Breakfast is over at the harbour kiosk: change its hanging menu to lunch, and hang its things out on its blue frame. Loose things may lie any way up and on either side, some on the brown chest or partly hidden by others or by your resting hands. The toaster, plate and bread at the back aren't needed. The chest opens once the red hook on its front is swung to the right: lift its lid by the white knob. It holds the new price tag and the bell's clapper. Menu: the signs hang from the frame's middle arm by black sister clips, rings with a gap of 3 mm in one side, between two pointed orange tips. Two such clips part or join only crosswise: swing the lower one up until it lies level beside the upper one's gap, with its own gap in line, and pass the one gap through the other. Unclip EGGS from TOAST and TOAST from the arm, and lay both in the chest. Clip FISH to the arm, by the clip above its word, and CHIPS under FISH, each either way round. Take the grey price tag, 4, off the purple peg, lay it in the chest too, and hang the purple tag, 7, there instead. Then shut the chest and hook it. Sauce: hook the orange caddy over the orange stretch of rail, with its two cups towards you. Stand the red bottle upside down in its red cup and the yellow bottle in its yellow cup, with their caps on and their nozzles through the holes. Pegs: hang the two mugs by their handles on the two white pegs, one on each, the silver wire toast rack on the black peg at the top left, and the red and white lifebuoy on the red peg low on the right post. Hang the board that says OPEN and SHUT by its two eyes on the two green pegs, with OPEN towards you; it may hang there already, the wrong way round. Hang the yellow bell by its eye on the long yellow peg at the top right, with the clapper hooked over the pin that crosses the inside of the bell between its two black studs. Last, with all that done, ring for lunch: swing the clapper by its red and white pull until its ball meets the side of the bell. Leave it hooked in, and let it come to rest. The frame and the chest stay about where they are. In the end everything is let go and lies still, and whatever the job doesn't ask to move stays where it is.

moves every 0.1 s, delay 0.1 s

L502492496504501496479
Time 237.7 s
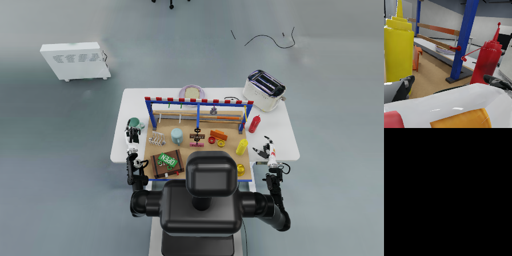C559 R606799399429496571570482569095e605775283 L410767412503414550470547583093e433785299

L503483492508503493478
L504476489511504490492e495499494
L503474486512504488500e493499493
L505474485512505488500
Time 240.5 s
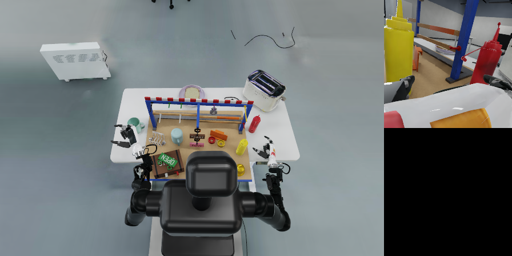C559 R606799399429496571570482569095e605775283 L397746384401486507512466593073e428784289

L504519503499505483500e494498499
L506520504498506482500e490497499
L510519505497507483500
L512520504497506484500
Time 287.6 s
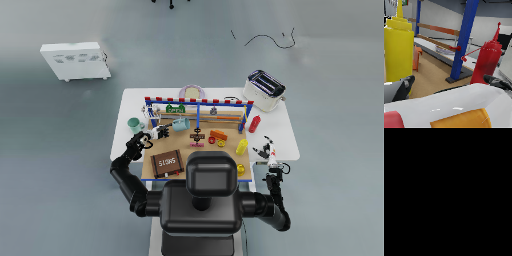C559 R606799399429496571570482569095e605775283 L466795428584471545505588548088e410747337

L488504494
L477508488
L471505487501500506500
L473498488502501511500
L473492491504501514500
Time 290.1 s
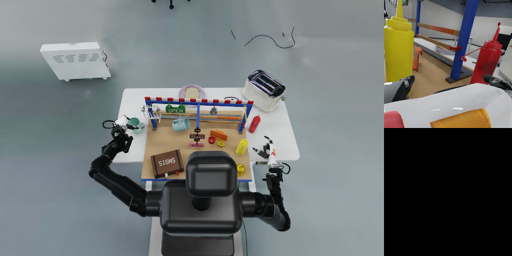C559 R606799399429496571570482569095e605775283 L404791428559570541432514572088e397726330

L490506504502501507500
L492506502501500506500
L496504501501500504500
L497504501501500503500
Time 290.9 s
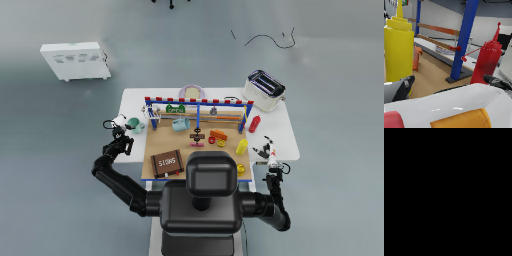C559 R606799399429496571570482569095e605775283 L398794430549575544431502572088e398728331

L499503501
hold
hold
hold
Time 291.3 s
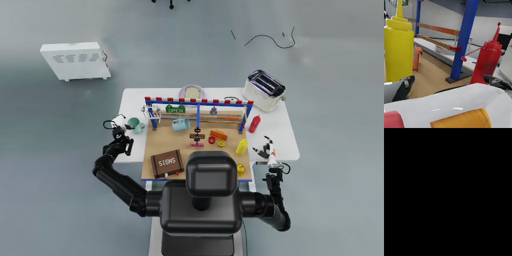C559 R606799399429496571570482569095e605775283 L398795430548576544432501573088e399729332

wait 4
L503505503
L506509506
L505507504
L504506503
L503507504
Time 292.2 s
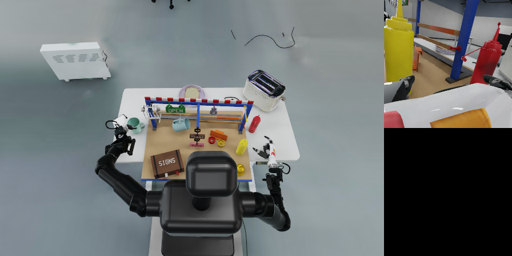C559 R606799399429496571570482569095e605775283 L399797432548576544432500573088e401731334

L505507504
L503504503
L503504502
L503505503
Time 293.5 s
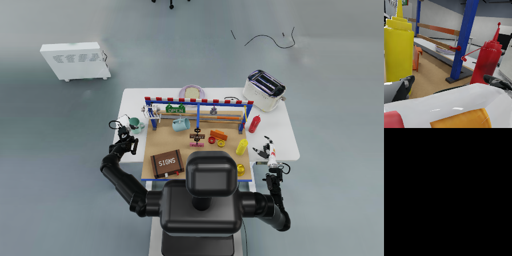C559 R606799399429496571570482569095e605775283 L402801434548576545431500573080e404734337

L501500500500500500460
L501500500500500500460
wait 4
L500491500
L500482500
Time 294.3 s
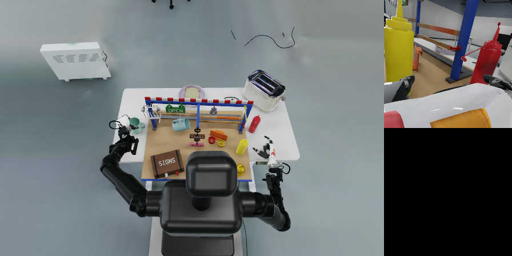C559 R606799399429496571570482569095e605775283 L402801434548576544431501573080e404734337

L498479501
L498482501
L499490501
L499496501
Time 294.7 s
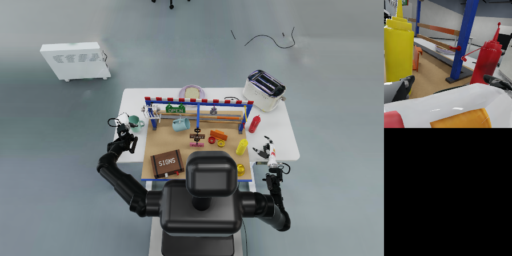C559 R606799399429496571570482569095e605775283 L402794434548576544431501573080e402730335

hold
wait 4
L504497494501499495490
L509495489502498490490
L513496484502497486490
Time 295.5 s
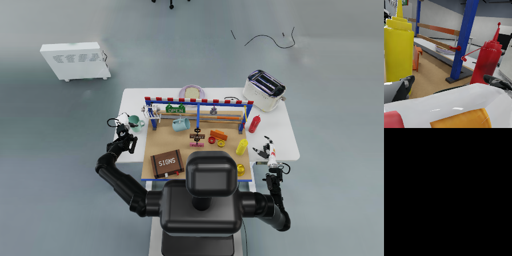C559 R606799399429496571570482569095e605775283 L404793432552572546431504572080e400729333

L517496482502497484490
L519496482502496483490
L520497483503496483490
L520498483503497483490
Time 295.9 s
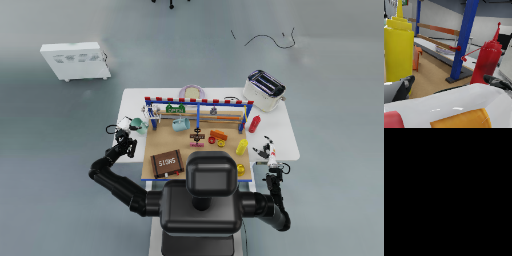C559 R606799399429496571570482569095e605775283 L412791425565555552429519568080e396728327

L520498483502497483490
L519498485501496483490
L519498486501497483490
L519499487502497483490
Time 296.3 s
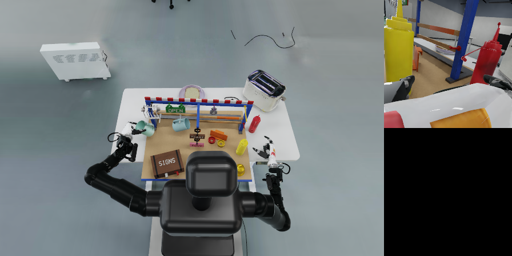C559 R606799399429496571570482569095e605775283 L419790420573538556432533566080e393729323

L519499488501497483490
L519500489501497483490
L518499490501497483490e497514489
L518500492501497483490e498516490
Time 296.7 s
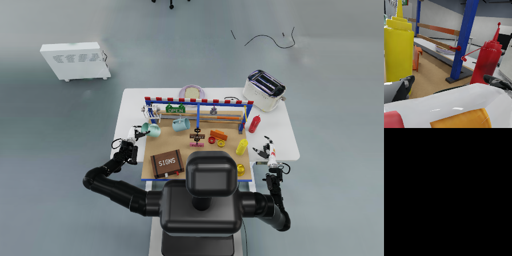C559 R606799399429496571570482569095e605775283 L427790416578518561439548564080e392732319

L518501494501497483490
L511502496500498490490
L509502499500498492490
L509500501501498492490
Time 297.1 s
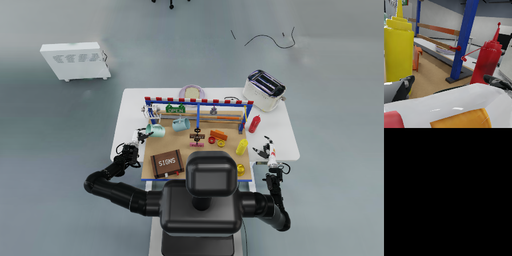C559 R606799399429496571570482569095e605775283 L433790414577501564448559562080e392737316

L509501500501498493490
L506501500500498494490
L507502501500499495490
L507502503501499495490
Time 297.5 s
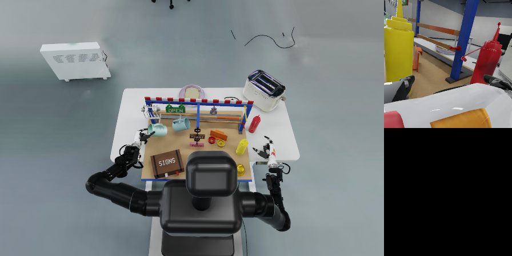C559 R606799399429496571570482569095e605775283 L436790414575494566452563561080e392740317

L507502503501498495490
L505502502500499496490
L503501501
Le501505498
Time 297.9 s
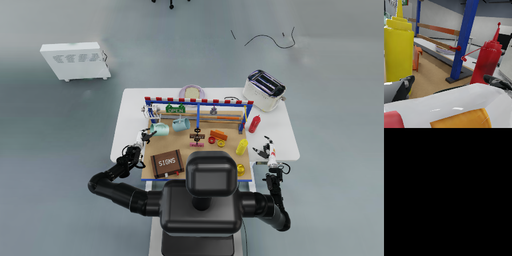C559 R606799399429496571570482569095e605775283 L438791415574490566454565561080e393742317

hold
hold
hold
hold
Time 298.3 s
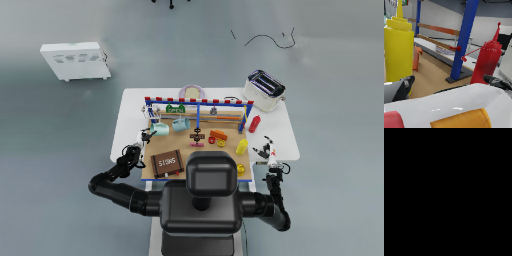C559 R606799399429496571570482569095e605775283 L439791415574489567454565561080e394744317

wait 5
L499499507502499501490
L499499514504499501490
L500499517504500501490
L500499516503500501490
L500499510
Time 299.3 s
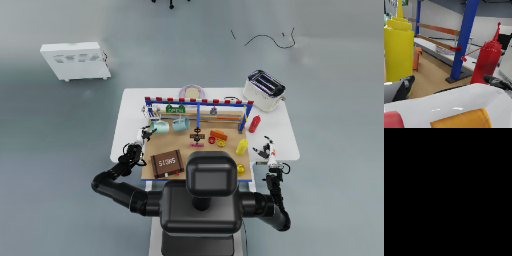C559 R606799399429496571570482569095e605775283 L438791421573487567453561564080e396746320

L501499509
L501500509
L501499509
L501500507
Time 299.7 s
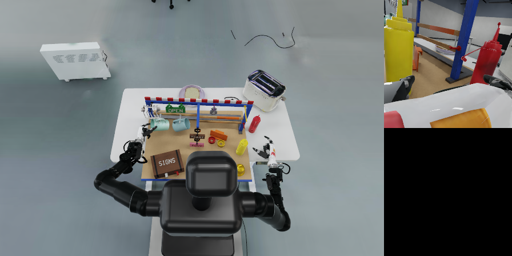C559 R606799399429496571570482569095e605775283 L438790424573487567453561564080e397747322

L500503504
L500506501
L499508501
L499506500e503508498
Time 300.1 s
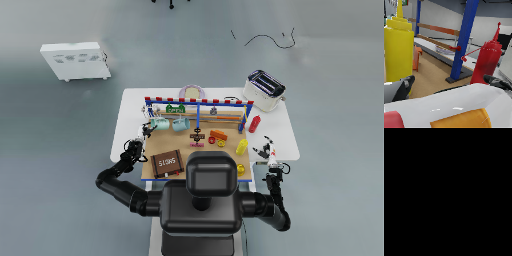C559 R606799399429496571570482569095e605775283 L438791426573487567453561564080e398748323

L499503500e501506497
hold
hold
hold
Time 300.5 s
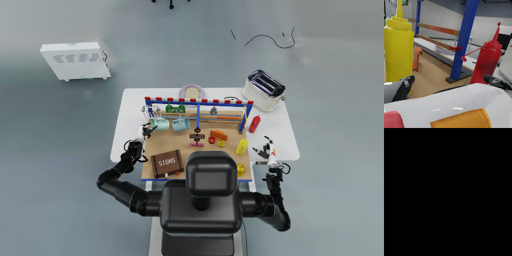C559 R606799399429496571570482569095e605775283 L438793426574487566453561564080e399749322

L500501500500500500518
L500500500500500500518
L500500500500500500513
hold
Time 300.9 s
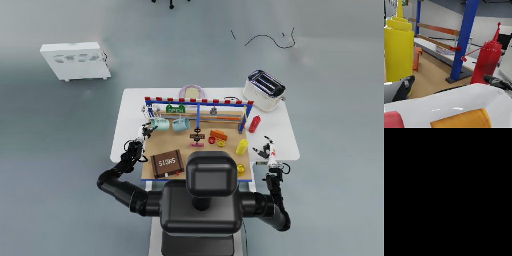C559 R606799399429496571570482569095e605775283 L438793426574487567453561564087e399749322

hold
hold
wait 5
R495495493501496496460 L490502491
R489490487503492493460 L480504482
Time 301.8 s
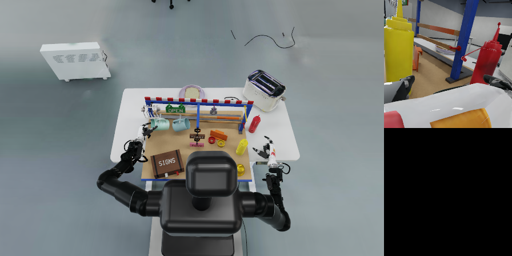C559 R605798398428497569569480570072e606774282 L437793425574487566453561564088e398748321

R484487481504489490460 L478498479499503504500
R482486478504487488475 L484490480498507508500
R481486477504486487491 L488483481497509512500
R481487478504487487500 L490480482497511514500
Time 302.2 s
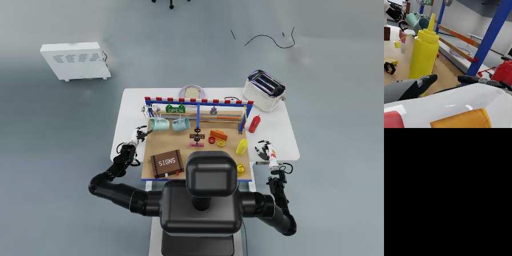C559 R598792390417505556551465579029e611769277 L430790416580497560452558566088e392740315

R481489479504487487500 L491476483497512515500
R481489479504486487500 L491477482497512515500
R481490480504486487500 L492476483498512515500
R480492482504487487500 L491477483497511515500
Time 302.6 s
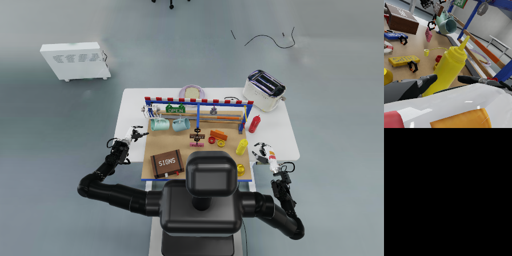C559 R591788382410517541529454584029e615763274 L427782409587515546453551572088e388728310

R480493483504487487500 L491476483497511514500
R479494483504487487500 L491476483497511514500
R479496484504487487500 L491476483497512515500
R478497485504486487500 L492475483498512515500
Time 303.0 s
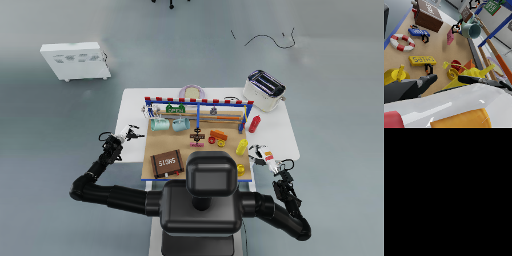C559 R581785374409535523500445583029e619757273 L423772400588540527456545578088e387717304

R478498486504486487500 L492475484498511515500
R478499487504487487500 L492475484498511514500
R477500488504487487500 L492476485498511513500
R477501489504486487500 L492478486498510513500
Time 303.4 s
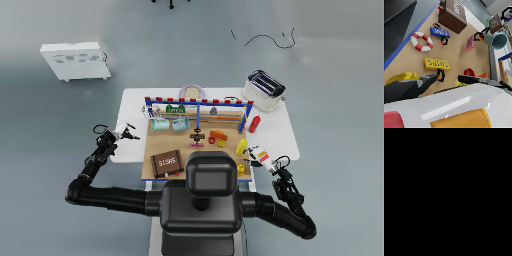C559 R572786368414551508473443577029e623752275 L419763393580558510460540583088e387711300

R478502491504486487500 L494482489499508510500
R477503491504487487500e510485515 L496485492499506508500
R476504491503487487500e510485516 L499492496499503504500
R477505491503486486500 L500496500
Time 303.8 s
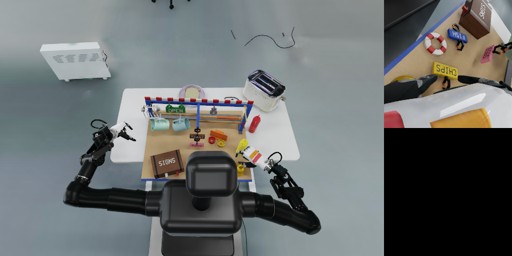C559 R563788364426567496448447567029e625748280 L417758389574568502463537585088e387709298

R477506493504486487500
R477506494504487487500
R477507494504487487500e504495522
R477507494504486487500e503495525
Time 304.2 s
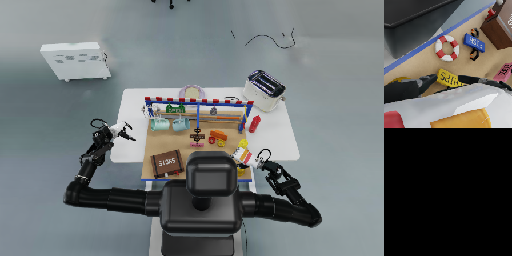C559 R555791361440579487429455554029e627747286 L417758389574568502463537585088e387709298

R477508495504486487500
R477508496504486488500
R476509497504486488500
R476509497504486488500e496500534
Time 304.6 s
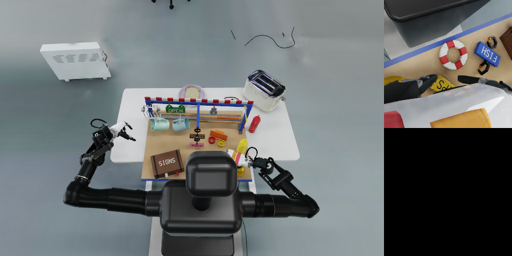C559 R545797358463591481411470534029e626747298 L417758389574568502463537585088e387709298

R476509497504486488500e495497537
R478511498504485487500
R477511498504485488500
R478512498504486488500
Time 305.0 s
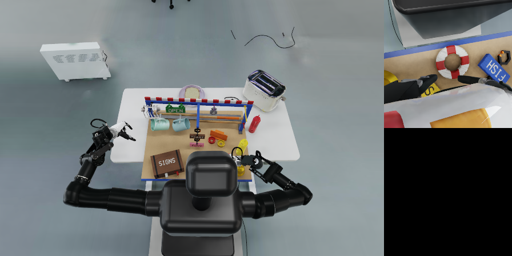C559 R538801357482596480402484516029e623748310 L417758389574568502463537585088e387709298

R479512499504486489500e485494540
R481511499504487490500e486484541
R488507502503491493500
R490506501502493494500
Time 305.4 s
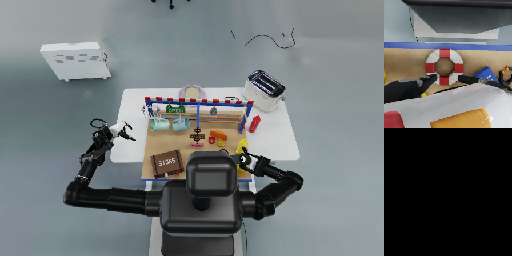C559 R529806356501599484400500496029e616747325 L417757389574568502463537585088e387709298

R491507501502494494500
R492506501503494495500
R494505502502495496500
R496503502501497497500
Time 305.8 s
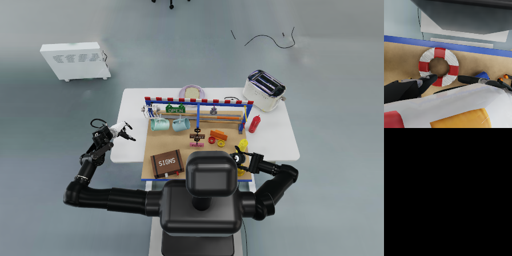C559 R526809355508599486401507488029e612745331 L417757389574568502463537585088e387709298

R496503501501497497500e493487513
R496504500501496497500e492484516
R495503502502495497500
R495503502502497497500
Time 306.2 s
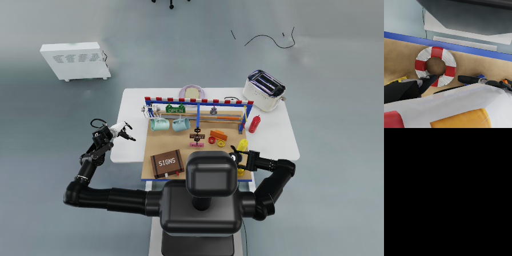C559 R524811355513598488402511483029e609741337 L417757389574568502463537585088e387709298

R498502501
Re498492504
Re499492504
hold
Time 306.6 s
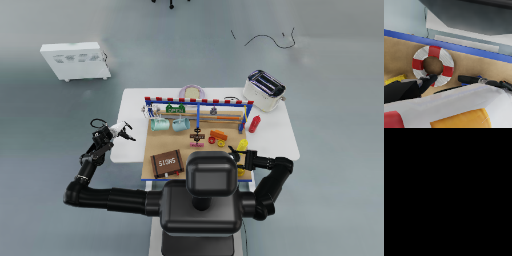C559 R524811355515598489403513481029e607740338 L417757389574568502463537585088e387709298

hold
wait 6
R501506499
R502512498
R501510497
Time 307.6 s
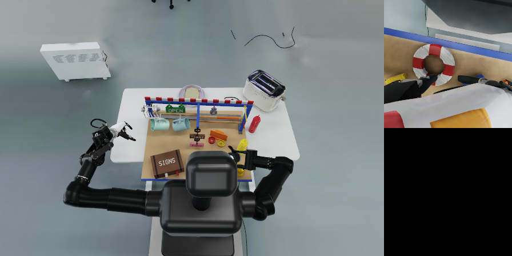C559 R524812356515598490403513482029e607739339 L417757389574568502463537585089e387709298

R501508497e496490506
R501509498e495487508
R503508501
R501506499
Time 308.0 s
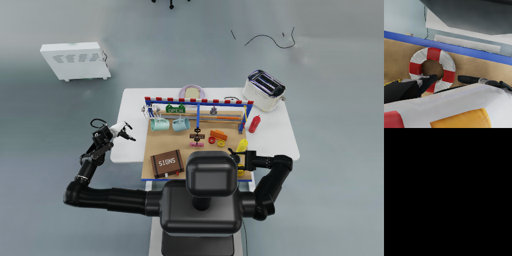C559 R525817355515598489403513482029e606737340 L417757389574568502463537585089e387709298

R500506499
R500508498e494490507
R501508498e492487509
R502505500
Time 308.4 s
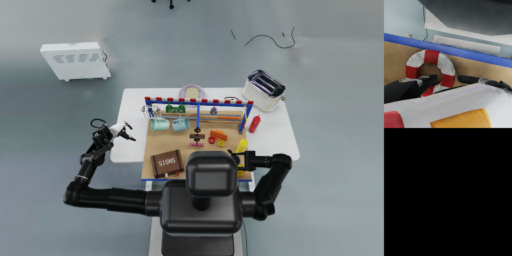C559 R525819355515598489402513482029e605736342 L417757389574568502463537585089e387709298

hold
hold
hold
hold
R500500500500500500473
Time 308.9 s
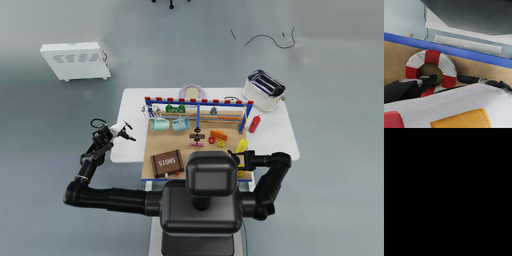C559 R525820354515598489403513482029e604734342 L417757389574568502463537585089e387709298

R500500500500500500473
R500500500500500500488
R500500500500500500488
R500500500500500500488
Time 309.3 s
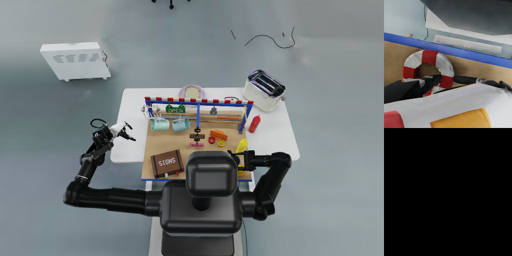C559 R525820354515598489403513482016e604733342 L417757389574568502463537585089e387709298

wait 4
R500491500
R500481500
R499480500
R500483500e499480503
R500491499e498485503
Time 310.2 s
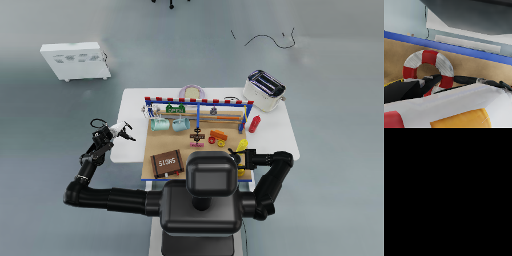C559 R525814354515598489402513482016e605731342 L417757389574568502463537585089e387709298

R501496501
hold
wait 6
R497495499500501505490
R494489499500503511490
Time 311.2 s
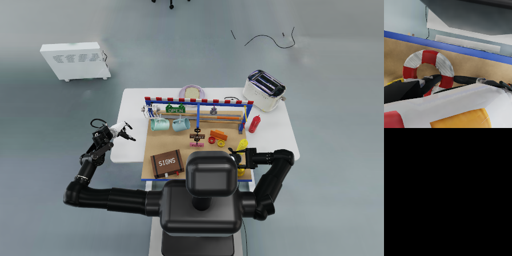C559 R525811354512599489402510482016e606728342 L417757389574568502463537585089e387709298

R492485499499505515490
R492482498498506517490
R493480498497506517490e515499486
R494480498497506517490e513499486
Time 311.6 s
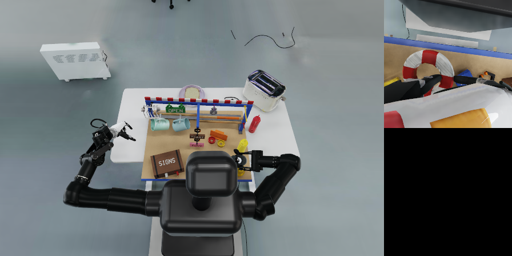C559 R521803354488598487402486489016e612728336 L417757389574568502463537585089e387709298

R495480499497507517490
R496480499495507517490
R498479500494507517490
R499479501494507516490
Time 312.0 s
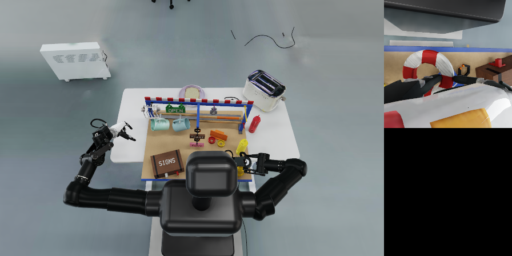C559 R519795353465592483407464498016e617729331 L417757389574568502463537585089e387709298

R501478502494508515490
R502478502493508515490
R504477502492508515490
R505477504492508515490e510510480
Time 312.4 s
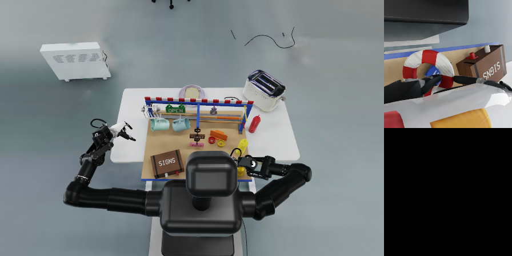C559 R519785354443579480418444513016e621730326 L417757389574568502463537585089e387709298

R507477505492508515490e510512479
R508478506491509515490
R510479508491510513490
R511478508491510513490
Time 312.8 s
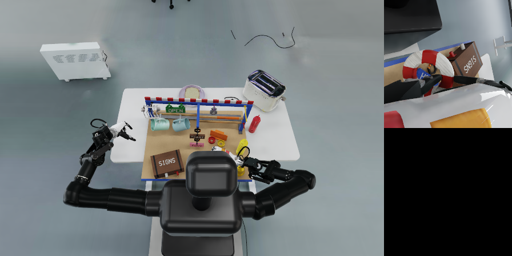C559 R522774357423560479437430532016e625733318 L417757389574568502463537585089e387709298

R513478509491509513490e508508478
R514479510491509513490e507510476
R517481511490511513490
R518481511490511512490
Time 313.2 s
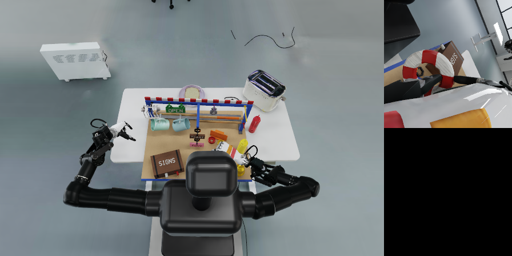C559 R528764361410541484457425550016e627734311 L417757389574568502463537585089e387709298

R519481513490510512490
R519482514490510512490e504504481
R521484515491511511490e504506479
R523486515490512511490
